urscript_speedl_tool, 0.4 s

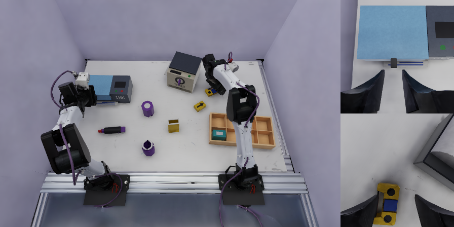R 266 920 647, 54 79 28, 55 -8 -83, 74. L -401 845 543, 1 58 82, 100 1 -2, 35. Camera 957, -1 88 47, 100 1 0

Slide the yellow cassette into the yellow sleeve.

speedl(in_tool([0.003, -0.010, 0.004, -0.02, 0.08, 0.19]), a=5) # right
rq_move(36) # right
speedl(in_tool([0.000, 0.000, 0.000, 0.00, 0.00, 0.00]), a=5) # left
rq_move(149) # left
